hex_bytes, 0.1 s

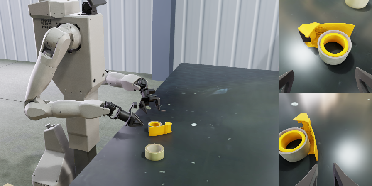R 9 788 1634, 88 48 8, 8 2 -100, 23. L 83 784 1821, 31 57 -76, -93 0 -38, 89. Camera 885, 0 34 94, 100 0 0

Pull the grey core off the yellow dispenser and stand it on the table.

7F47E481B8277F87E9BC781D80182B7D17E9830020
